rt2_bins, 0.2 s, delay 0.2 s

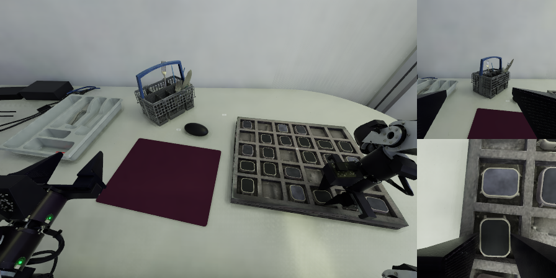R 228 -319 37, 1 20 -98, 100 -6 0, 39. L 241 296 202, 100 1 -4, 1 -100 2, 88. Camera 32 8 481, 69 1 -73, 1 -100 -1

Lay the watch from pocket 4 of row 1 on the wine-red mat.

0 127 129 137 128 128 128 173 128 128 128 128 128 128 0
